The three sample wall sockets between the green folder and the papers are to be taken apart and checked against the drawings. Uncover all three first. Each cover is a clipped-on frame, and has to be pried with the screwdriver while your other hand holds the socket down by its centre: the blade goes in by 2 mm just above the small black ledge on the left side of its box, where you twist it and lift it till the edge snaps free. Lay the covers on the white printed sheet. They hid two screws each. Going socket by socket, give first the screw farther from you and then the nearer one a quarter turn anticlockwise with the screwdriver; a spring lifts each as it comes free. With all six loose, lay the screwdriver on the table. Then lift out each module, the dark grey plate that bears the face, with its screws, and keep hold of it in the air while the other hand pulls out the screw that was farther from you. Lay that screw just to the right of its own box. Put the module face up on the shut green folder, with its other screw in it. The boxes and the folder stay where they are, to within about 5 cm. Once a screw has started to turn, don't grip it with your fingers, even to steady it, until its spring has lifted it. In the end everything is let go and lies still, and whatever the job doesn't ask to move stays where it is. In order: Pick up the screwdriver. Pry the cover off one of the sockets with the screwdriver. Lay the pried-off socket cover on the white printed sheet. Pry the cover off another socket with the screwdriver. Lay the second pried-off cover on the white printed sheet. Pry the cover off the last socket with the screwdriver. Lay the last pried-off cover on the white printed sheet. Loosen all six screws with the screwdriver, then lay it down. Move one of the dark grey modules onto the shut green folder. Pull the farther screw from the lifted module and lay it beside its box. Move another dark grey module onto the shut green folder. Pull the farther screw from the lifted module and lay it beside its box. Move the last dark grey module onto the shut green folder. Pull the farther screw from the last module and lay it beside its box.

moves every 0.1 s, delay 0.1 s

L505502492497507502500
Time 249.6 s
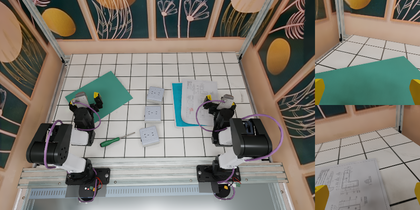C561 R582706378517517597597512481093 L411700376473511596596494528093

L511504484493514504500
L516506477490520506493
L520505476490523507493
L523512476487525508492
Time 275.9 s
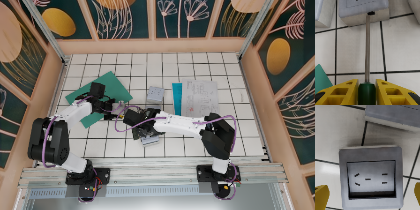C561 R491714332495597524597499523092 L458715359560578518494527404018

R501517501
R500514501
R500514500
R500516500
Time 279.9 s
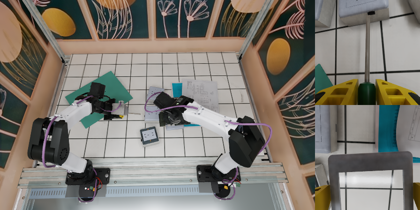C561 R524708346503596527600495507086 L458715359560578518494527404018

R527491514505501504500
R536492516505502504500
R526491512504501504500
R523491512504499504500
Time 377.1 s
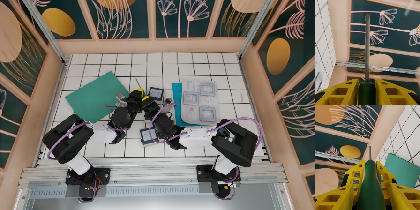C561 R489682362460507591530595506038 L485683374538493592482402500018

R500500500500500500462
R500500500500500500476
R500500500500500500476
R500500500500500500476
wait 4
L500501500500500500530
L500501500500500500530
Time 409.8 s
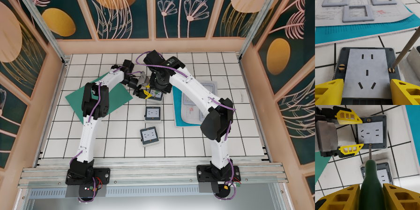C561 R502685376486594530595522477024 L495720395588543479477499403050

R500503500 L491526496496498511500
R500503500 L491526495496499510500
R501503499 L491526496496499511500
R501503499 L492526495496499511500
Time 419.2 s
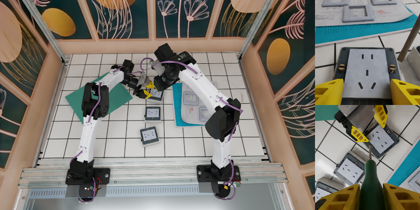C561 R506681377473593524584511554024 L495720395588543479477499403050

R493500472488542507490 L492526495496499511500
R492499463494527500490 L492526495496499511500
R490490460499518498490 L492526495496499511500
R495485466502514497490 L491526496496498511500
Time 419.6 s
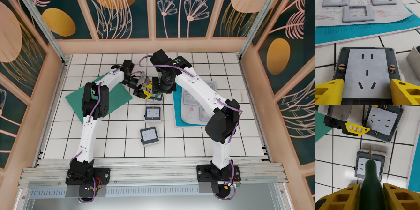C561 R502684370476595520597522513024 L495720395588543479477499403050

R502487473503513496490 L491526496496498511500
R506492478502511494490 L491526496496498511500
R508495480501510493490 L491526496496498511500
R509495484501508493490 L491526496496498511500
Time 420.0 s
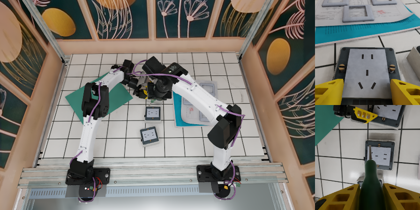C561 R498681362477595523597523505024 L495720395588543479477499403050

R512498486501506493490 L491526496496498511500
R514499488502506493490 L491526495496499511500
R514500489502505493490 L492526495496499511500
R513499493502504494490 L492526495496499511500
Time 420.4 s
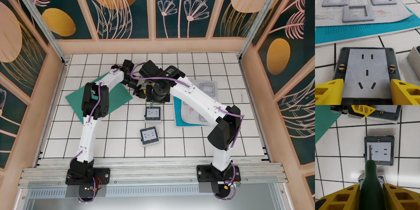C561 R498683359480595523598521500024 L495720395588543479477499403050

R514499497502502495490 L491526496496498511500
R515500499503502495490 L491526496496498511500
R514498500503501496490 L491526496496498511500
R510495501504501497490 L491526495496499511500
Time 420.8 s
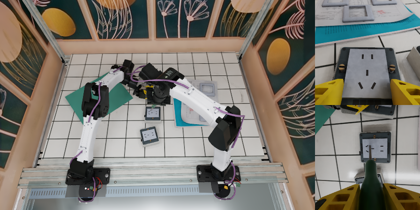C561 R499685357483596521598518498024 L495720395588543479477499403050

R508492502505501498490 L491526496496498511500
R508491502505501498490 L491526496496498511500
R508491502505501498490 L492526495496499511500
R507491503505501498490 L491526495496499511500
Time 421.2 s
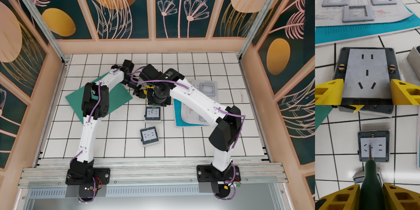C561 R500685357483596521598518498024 L495720395588543479477499403050

R507493502504501498490 L491526496496498510500
R505496501502500498490 L491526496496498511500
R503499500 L492526495496499511500
L492526495496499511500
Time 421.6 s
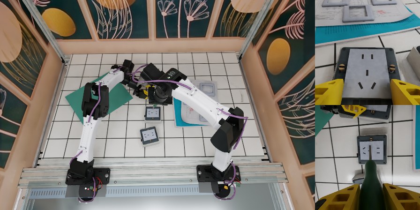C561 R501683358484595525598517498024 L495720395588543479477499403050

L491526496496498511500
L491526496496498511500
L491526496496498511500
R500502503 L494516498498499506500
R498504507 L497506500499500502500
R497505509 L499502500500500501520
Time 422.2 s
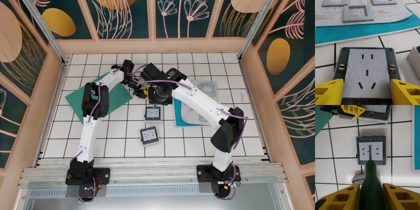C561 R501683358484595526599517498024 L495720395588543479477499403050

R497506511 L500498500500500500520
R496507511 L500491500500500501518
R495509509 L500483501501500501506
R495509507 L500477502
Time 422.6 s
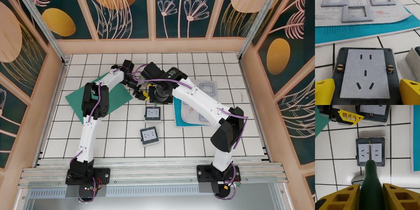C561 R502683359484595526599517498024 L495720394588543478477497403072

R495508507 L500471503
R495507507 L490465505
R495507506 L481459507502500496500
R495507507 L482456495504497495500
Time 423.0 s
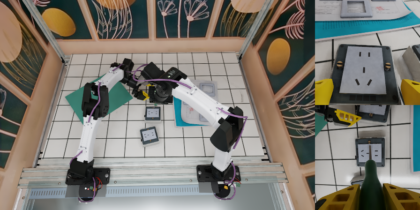C561 R502684359485595526599516498024 L493718394585548478478495403074

R496506505 L485459480505493495500
R497503504 L494463465507492494500
R497500501 L506450472517492491500
R497498501 L512445484523493489500
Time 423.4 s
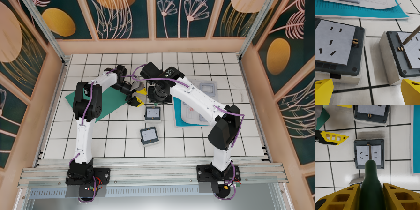C561 R501686361486596525599515498024 L484720380584551480487482402074

R497499500 L513452485522493488500
R497499500 L510460483519493488500
R497500500 L508464482517494488500
R498500500 L511465488517496488500
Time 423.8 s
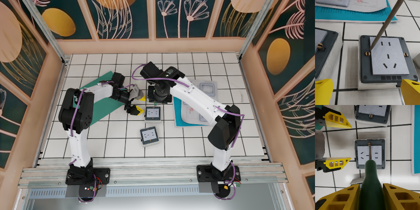C561 R501685361486596525599515498024 L484718369585551488494487401074

L514464495518497488500
L515466498518498488500
L514466499517499488500
L513463505516500489500
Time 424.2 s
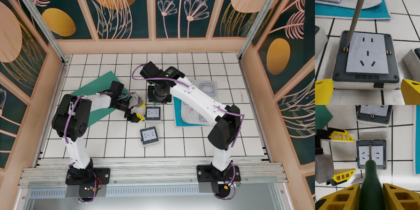C561 R500685361485596525599516498024 L485721361586551494499489401074

L515462510516501489500
L516463511515502489500
L516466509514502490500
L516469507513503490500
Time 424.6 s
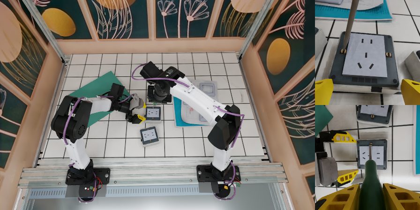C561 R500685361485596525599516498024 L486721362587550497500492400074

L516471507513503491500
L517474506512503491500
L515474505511503491500
L512474505510503491500
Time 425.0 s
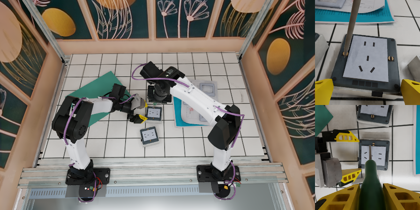C561 R500685361485596525599516498024 L488721362587549498500495400074

L510474505509503491500
L509474505509503492500
L509474505509503492500
L509474504509503492500
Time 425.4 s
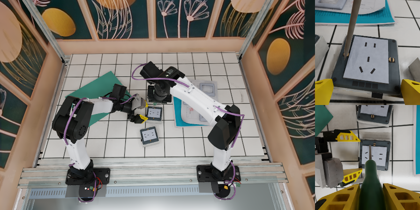C561 R500685361485596525599516498024 L489721363587549498501496400074

L509475504509503492500
L508476503508503492500
L505479502506503494500
L503484501504502496500
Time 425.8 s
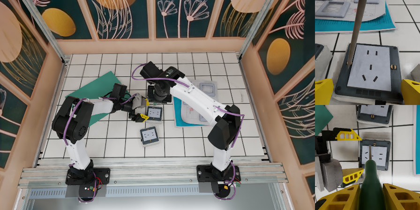C561 R500685361485596525599516498024 L490717364589546499499501400074

L501492500502501498500
L500497501
hold
hold
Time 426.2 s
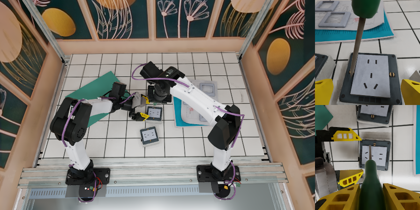C561 R500685361485596525599516498024 L491714364590543499498503400074

hold
R503501500499507501490 L503506499499501501500
R506501500498513503490 L506511497497502501500
R507501500498512503490 L506515498496502502500
R508500500499509502490 L505520499495501502500
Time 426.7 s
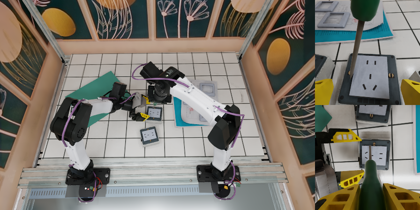C561 R501686361485596524598517494024 L492714363590543499497503400074

R507496500500506502490 L503523501494500503500
R506494500501504502490 L502523502494500503500
R505493499501503502490 L502519503496500502500
R505493499501502502490 L502516503496500502500
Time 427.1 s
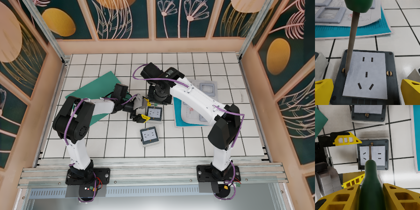C561 R501687361486596524598517489024 L492718362590544496496500400074

R505493499501502502490 L500517503496499503500
R505493499 L498519502496498504500
R504493500 L498519502496498505500
R503493500 L498518502496498505500
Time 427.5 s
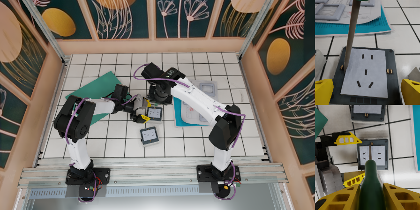C561 R502687361485596524598518488024 L492719362590544496496499400074

R503495500 L498518502496498505500
R502497500 L498518502496498505483
L498518502496498504483
L498518502496498504490
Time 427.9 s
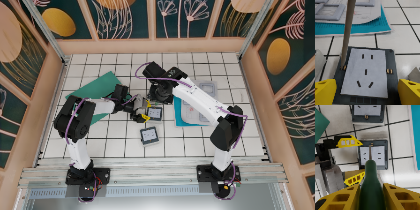C561 R502685361484596525597519487024 L492720362589545496496498400058

L498515502496499504500
L498513501497498504500
L497513499497498504500
L496512497497498504488
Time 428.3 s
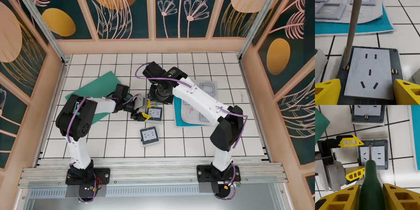C561 R502685361484596525597519487024 L493720363590544496496498400058

L496512497496498504488
L496511497497498504493
L496511497496498504495
L496511497496498504495
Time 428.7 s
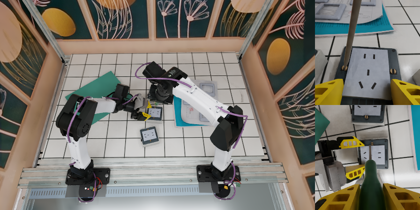C561 R503685361484596525597519487024 L493720363590544496496499400051

L496511497496498504495
L494514496496498505505
L493517495495497506500
L491519495494497508500
L490522494493496509500
L490522494493496509500
L490522493493496509500
L490522494493496509500
L490522494493496509500
L490522493493496509500
L490522494493496509500
L490522494493496509500
L490522494493496509500
L490522494493496509500
R501501501 L490522494493496509500
R501502502500501499490 L490522494493496509500
R502502502 L490522494493496509500
R502503502 L490522494493496509500
R502503502 L490522494493496509500
R502503501 L490522494493496509500
R501503501 L490522494493496509500
R501503500 L490522494493496509500
R501503500 L490522494493496509500
R501503500 L490522494493496509500
R501503500 L490522494493496509500
R501503500 L490522494493496509500
R501503500 L490522494493496509500
R501503500 L490522494493496509500
R501503500 L490522494493496509500
R501503500 L490522494493496509500
R501503499 L490522494493496509500
R500502500 L490522494493496509500
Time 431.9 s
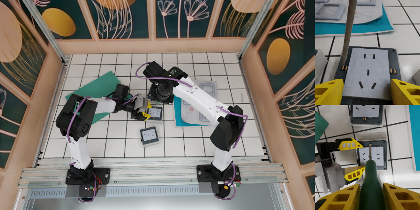C561 R503686361485596525597519486024 L493720363590544496496499400051

L490522494493496509500
L490522494493496509500
L490522494493496509500
R499501501 L490522494493496509500
R499502501499500500490 L490522494493496509500
R499504501 L490522494493496509500
R499505501499501499490 L490522494493496509500
R499506501 L490522494493496509500
R499507501498500499490 L490522494493496509500
R499508501 L490522494493496509500
